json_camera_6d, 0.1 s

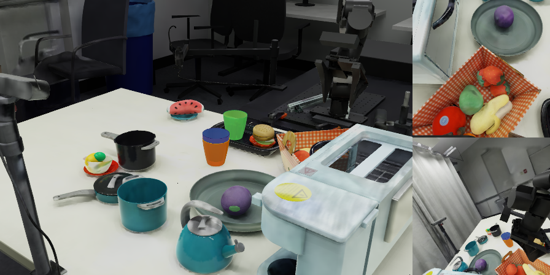R 351 -98 1215, -38 91 -15, -78 -23 58, 70. Camera 614, 0 -91 -41
{"arm": {"position": [0.351, -0.098, 1.215], "rotation": [-0.493, -0.342, -0.800, -0.781, -0.231, 0.580], "gripper": 0.070}}

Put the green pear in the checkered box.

{"arm": {"position": [0.352, -0.104, 1.210], "rotation": [-0.496, -0.349, -0.795, -0.780, -0.221, 0.585], "gripper": 0.070}}
